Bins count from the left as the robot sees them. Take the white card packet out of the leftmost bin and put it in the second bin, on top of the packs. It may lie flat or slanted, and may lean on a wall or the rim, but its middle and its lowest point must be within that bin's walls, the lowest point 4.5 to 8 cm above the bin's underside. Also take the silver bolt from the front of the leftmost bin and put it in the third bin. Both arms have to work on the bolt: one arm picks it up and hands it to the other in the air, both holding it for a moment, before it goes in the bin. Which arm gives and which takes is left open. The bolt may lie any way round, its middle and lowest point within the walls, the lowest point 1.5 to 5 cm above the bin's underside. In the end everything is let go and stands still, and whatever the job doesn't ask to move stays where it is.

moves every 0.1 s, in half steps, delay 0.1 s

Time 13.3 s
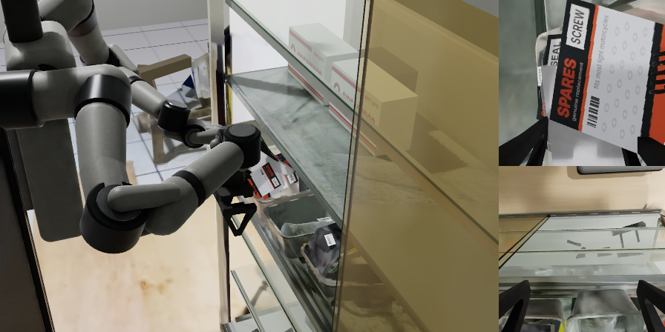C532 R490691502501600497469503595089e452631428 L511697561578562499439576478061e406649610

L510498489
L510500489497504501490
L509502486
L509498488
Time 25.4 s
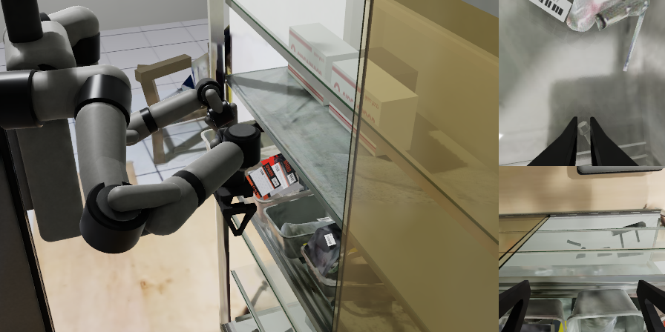C532 R490691502501600497469503595089e452631428 L499720595541591496526484405011e407679576

L499506497
L499506497
L499506497
L497506497
L497506497
L496506499
L497506497
L497506497
L496506499
L496506499
L497506497
L496506499
L497504497
L497506497
L496506499
L496506499
L497506497
L496506499
L496504499
L496506499
L497506497
L497506497
L496506499
L496504499
L496504499
L493502506501516503490
L489498513504532506490
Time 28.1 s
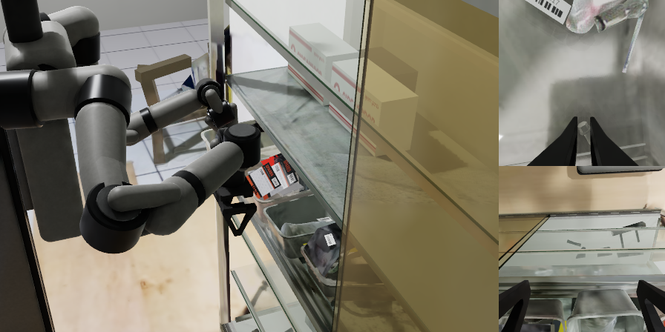C532 R490691502501600497469503595089e452631428 L499720594541591495522484404011e407677580

L483496528509538510490
L483494534511536510490
L486494531512536507490
L490496528513536505490
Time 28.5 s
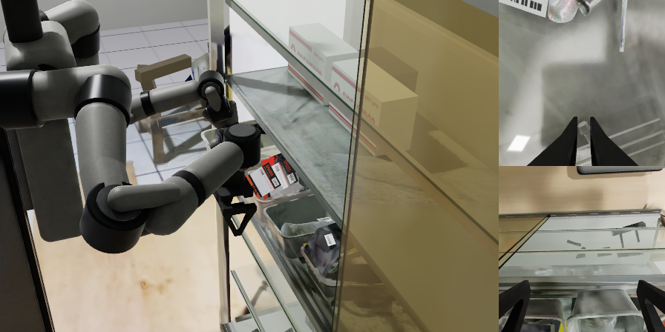C532 R490691502501600497469503595089e452631428 L496720597534594490496491401011e405668596

L493496525513536505490
L493498525515534506490
L497494525516534504490
L500492523514536503490e514418548
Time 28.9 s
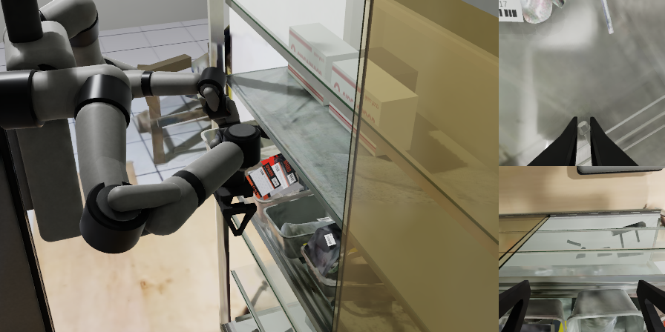C532 R490691502501600497469503595089e452631428 L495720598529595489473497404011e405656608

L500494523512536502490e515422540
L500494523512534502490
L502492518511536500490
L503492510508538501490
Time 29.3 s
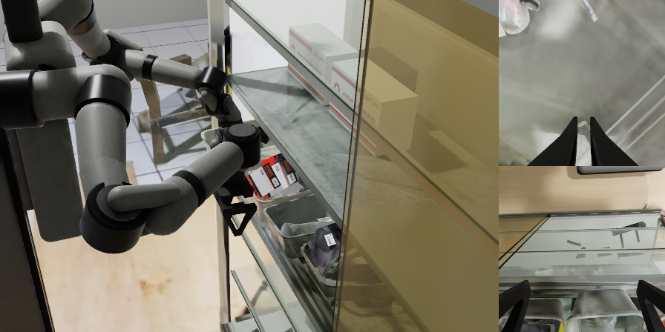C532 R490691502501600497469503595089e452631428 L495720600525596489449503414011e407643615

L502492507506538500490
L499494504504536500490
L498492499503538499490
L496496494500538500490
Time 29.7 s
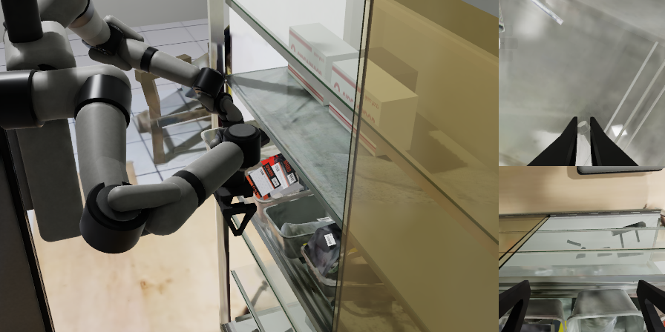C532 R490691502501600497469503595089e452631428 L495720599521597485428505431011e408636617

L497498490499536502490
L502500490499530502490
L502500488500522500490
L503500491502518501490
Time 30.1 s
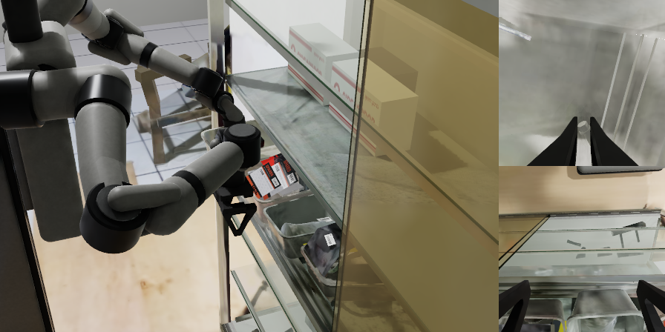C532 R490691502501600497469503595089e452631428 L494720598517597480413505451011e408632618

L505500487499518502490
L505502487499518502490
L505502487500518500490
L503502486500516500490
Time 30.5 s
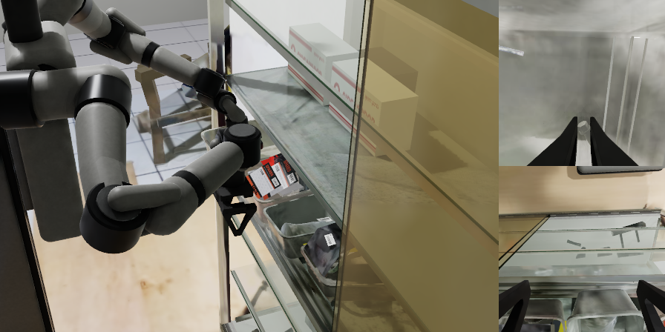C532 R490691502501600497469503595089e452631428 L495720596514597479408505460011e409632617

L501502492500508500518
L500502496499504502518
L499500497501502503515
L500500496
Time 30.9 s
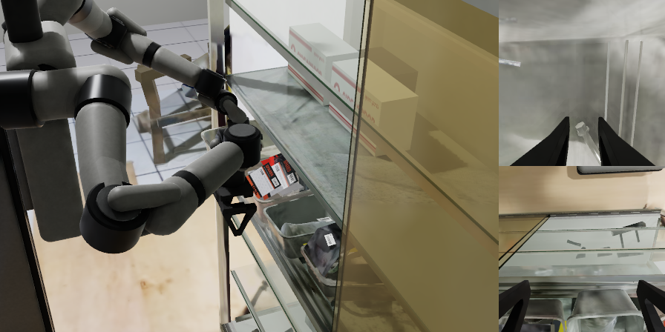C532 R490691502501600497469503595089e452631428 L496721595513597478406505465025e410631617

L500500496
L500498496
L500498496
L500500496
L500500496
L500500496
L500498496
L500498496
hold
L489498507501500503500
L479496516502500505500
L475498523504498508500
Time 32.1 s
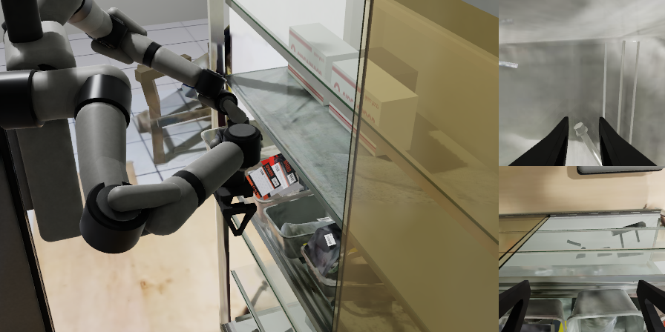C532 R490691502501600497469503595089e452631428 L494721595511597479406504466026e410631617

L477498528505498508500
L480500525504498506500
L483502522
L485502518503498503500
